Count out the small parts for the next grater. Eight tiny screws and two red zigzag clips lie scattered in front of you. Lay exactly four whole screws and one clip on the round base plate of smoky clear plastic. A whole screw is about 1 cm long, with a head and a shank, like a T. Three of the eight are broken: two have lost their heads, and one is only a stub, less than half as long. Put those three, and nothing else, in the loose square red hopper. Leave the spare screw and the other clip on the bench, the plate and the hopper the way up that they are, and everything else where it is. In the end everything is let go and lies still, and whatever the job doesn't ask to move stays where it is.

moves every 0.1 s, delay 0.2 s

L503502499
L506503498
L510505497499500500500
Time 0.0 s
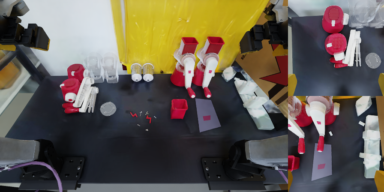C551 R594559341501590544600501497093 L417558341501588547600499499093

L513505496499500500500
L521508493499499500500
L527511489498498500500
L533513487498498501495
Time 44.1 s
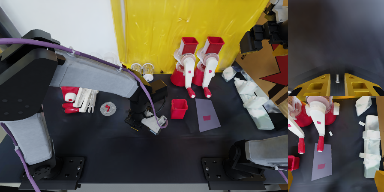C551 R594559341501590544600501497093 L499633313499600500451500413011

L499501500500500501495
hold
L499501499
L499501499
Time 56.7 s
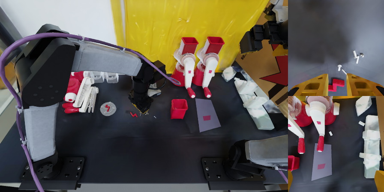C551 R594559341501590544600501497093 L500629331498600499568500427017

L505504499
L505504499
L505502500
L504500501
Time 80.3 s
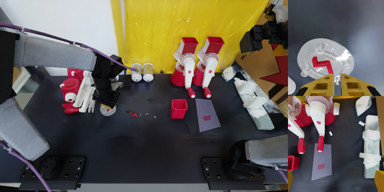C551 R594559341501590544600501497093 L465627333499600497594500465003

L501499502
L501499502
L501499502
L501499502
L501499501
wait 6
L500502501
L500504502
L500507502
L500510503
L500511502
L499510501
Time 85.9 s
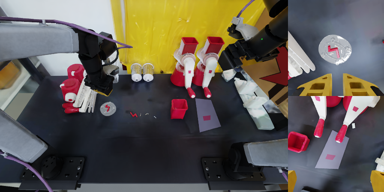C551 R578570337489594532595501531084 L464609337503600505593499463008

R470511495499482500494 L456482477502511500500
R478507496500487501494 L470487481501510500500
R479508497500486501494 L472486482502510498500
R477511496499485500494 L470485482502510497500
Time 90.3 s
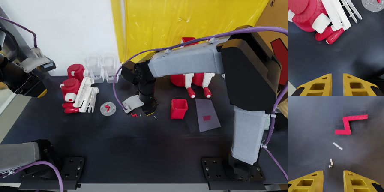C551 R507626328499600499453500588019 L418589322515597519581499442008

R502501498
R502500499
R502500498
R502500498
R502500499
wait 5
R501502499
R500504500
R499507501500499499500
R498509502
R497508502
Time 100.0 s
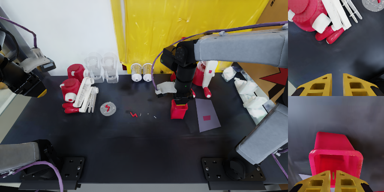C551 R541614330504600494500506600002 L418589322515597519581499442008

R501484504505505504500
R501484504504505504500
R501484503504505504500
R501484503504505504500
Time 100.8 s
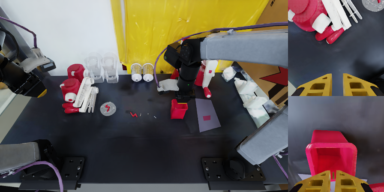C551 R542611331501600498504502600002 L418589322515597519581499442008

R499498499
R499498500
R499498499
R499498499
R500498499
hold
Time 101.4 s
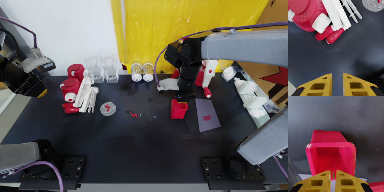C551 R542611331501600498505502600002 L418589322515597519581499442008

hold
hold
hold
R500502501
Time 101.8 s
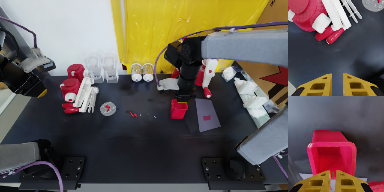C551 R542610331501600498505502600002 L418589322515597519581499442008

R500505501
R500509501
R501513502
R501517502
R501520501
R500521501
R499520502
R499519503
R499521503
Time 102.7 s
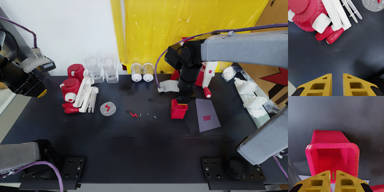C551 R542613331501600498505502600002 L418589322515597519581499442008

R500521502
R500519501
R500517501
R500516501
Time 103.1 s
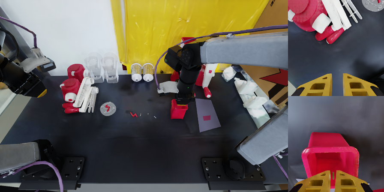C551 R542614331500600499505501600002 L418589322515597519581499442008

R500515501
R501516500
R501514500
R500510500
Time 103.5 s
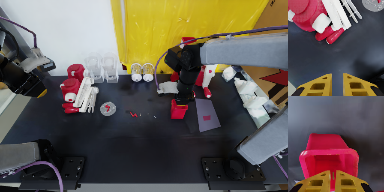C551 R542615331500600500505500600002 L418589322515597519581499442008

R500504501
hold
hold
hold
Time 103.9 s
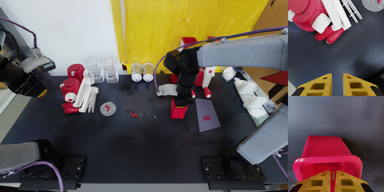C551 R542618331500600498506502600002 L418589322515597519581499442008

hold
R501500499499500500514
R501500499499500500507
hold
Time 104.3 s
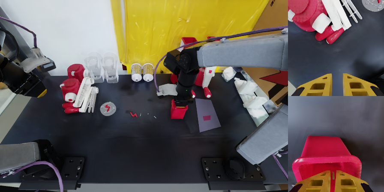C551 R542618331500600498505502600004 L418589322515597519581499442008

hold
hold
hold
hold
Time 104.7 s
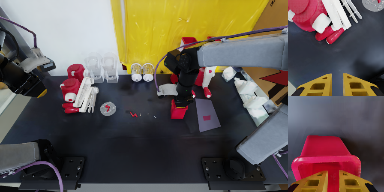C551 R542619331500600498505502600009 L418589322515597519581499442008

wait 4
R500497500
R500494500
R499489501
R498484502
R496475505501503500500
R494469505501505500500
R485469502501512500510
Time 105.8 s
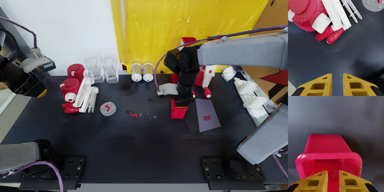C551 R542617331501600497505503600009 L418589322515597519581499442008

R478472498500520500510
R470484493499525499506
R464493489498528499500
R463501489499529499500
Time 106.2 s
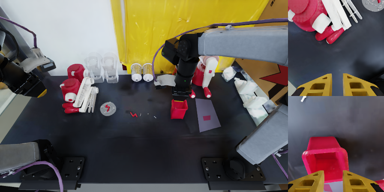C551 R538609334499600499515501599017 L418589322515597519581499442008

R463504492500531499500
R463507495501532500500
R462510498502532501500
R462513500503532501500
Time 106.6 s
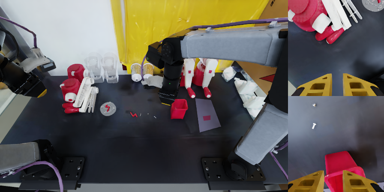C551 R527610330502600496538503593017 L418589322515597519581499442008

R460516503504532502500
R460517506505531503500
R462516507506529504500
R468511507506524505500
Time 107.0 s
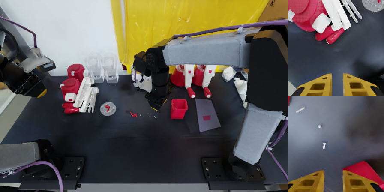C551 R519617327505600494561502579017 L418589322515597519581499442008

R474510507506520505500
R478509507506517505500
R481511506506515504500
R484511504505513503500
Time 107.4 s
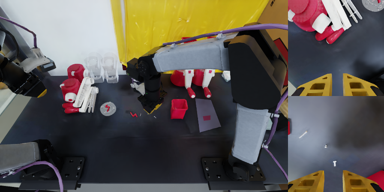C551 R513622327504600495577500564017 L418589322515597519581499442008

R486512502504511502500
R490512501503510501500
R492513501503509501500
R493513501503508501500
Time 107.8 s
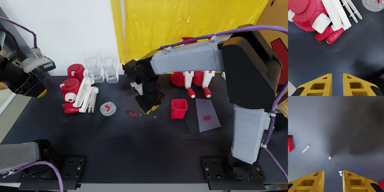C551 R511624328502600497583500556017 L418589322515597519581499442008

R493511501503507501500
R492507501503505502500
R493505501503504502500
R493503501503503501500
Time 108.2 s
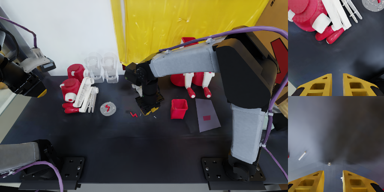C551 R511628328502600497587500550017 L418589322515597519581499442008

R493502501503502501500
R493502501503502501500
R494502501503501501500
R497502501
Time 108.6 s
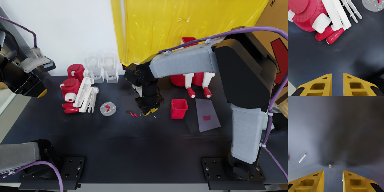C551 R510628328501600497588500548017 L418589322515597519581499442008

hold
hold
hold
hold
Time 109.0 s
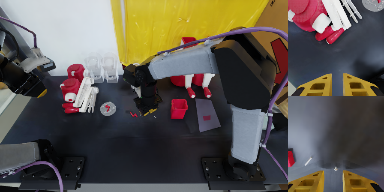C551 R508629328500600498588501547017 L418589322515597519581499442008

hold
hold
hold
hold
hold
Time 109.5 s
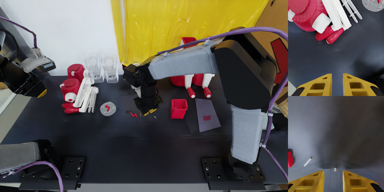C551 R509629328500600499588500547017 L418589322515597519581499442008

R501502500
R502504500
R501506500
R500508501
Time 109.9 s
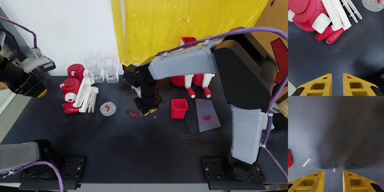C551 R509629328501600499588500547017 L418589322515597519581499442008

R499506501
R499504501
R499501502
R499500502
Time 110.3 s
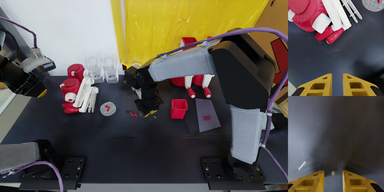C551 R509631328501600499588500547017 L418589322515597519581499442008

hold
R499501502
R499501502
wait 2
R499501502
R499500502
R499501502
hold
R499500502500500501495
R499501502500500501495
R499501502500500501494
R500501501500500500495
R500501501500500500495
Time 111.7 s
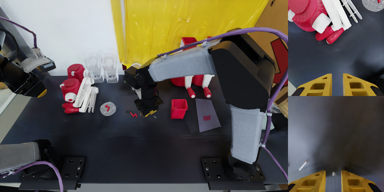C551 R509631328501600499588500547013 L418589322515597519581499442008

R501501501500500500495
R502500501500500499495
R502500501
hold
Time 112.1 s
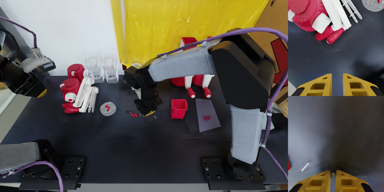C551 R509631328500600499588501547003 L418589322515597519581499442008

hold
hold
R502500500500500499507
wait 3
R501497500
R500494500
R500489501
R498484501
R498473502499495501500
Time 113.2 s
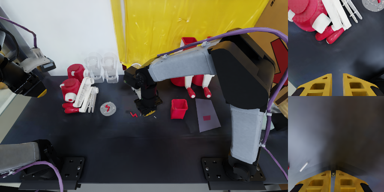C551 R509631328500600499588500547002 L418589322515597519581499442008

R499464502499490502500
R507459501499483502500
R516457499499477502500
R524454499499474503500
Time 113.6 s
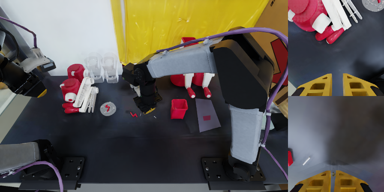C551 R509627329503600499586498552002 L418589322515597519581499442008

R527449500501472505500
R529451499501470506500
R532456496500469505500
R536465494499469503500
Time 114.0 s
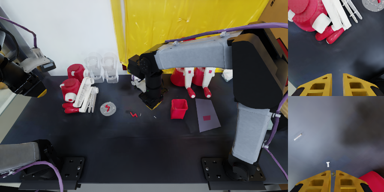C551 R515619331504600498572498570002 L418589322515597519581499442008

R537470493499469503500
R538477493499469503500
R535480494499470504500
R525484494500476504500
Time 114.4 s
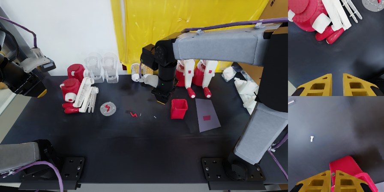C551 R526611331504600498550500586002 L418589322515597519581499442008

R520487495500479504500
R516489495500481505500
R515490496501483505500
R513489497502486506500
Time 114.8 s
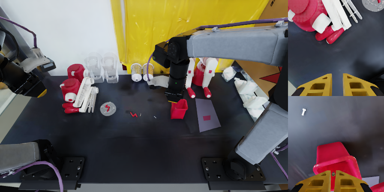C551 R535611332505600496530502595002 L418589322515597519581499442008

R508489497502488506500
R504490499503490507500
R503492500503491507500
R502493501504491507500
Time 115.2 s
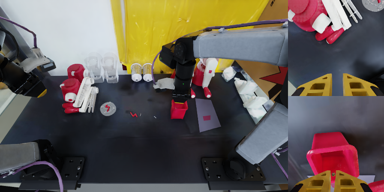C551 R541611331506600494518504598002 L418589322515597519581499442008

R500493503504492507500
R497491504505494508500
R495489503505496508500
R495488502505498507500
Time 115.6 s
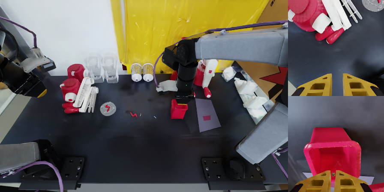C551 R543613330507600493512506599002 L418589322515597519581499442008

R494487502505499507500
R494487502505499507500
R494487502505499507500
R495489501504500506500
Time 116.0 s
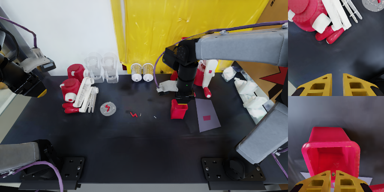C551 R543613331506600494509506599002 L418589322515597519581499442008

R496493500502500505500
R497499499500500503500
R497501498
R497501499
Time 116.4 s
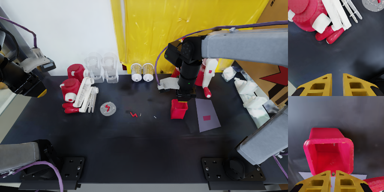C551 R543610332502600499508501600002 L418589322515597519581499442008

R498500499
hold
hold
hold
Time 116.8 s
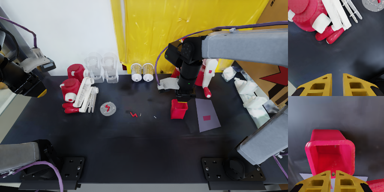C551 R542610331501600498508502600002 L418589322515597519581499442008

hold
R500503500
R500505500
R500509501
R500512501
R499514501
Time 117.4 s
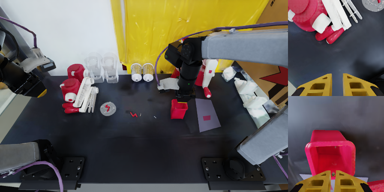C551 R542611331501600498508502600002 L418589322515597519581499442008

R499514501
R499514502
R499513502
R499514501
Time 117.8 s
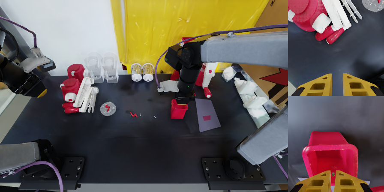C551 R542614331500600499508501600002 L418589322515597519581499442008

R500515501
R500515500
R500512500
R500510500
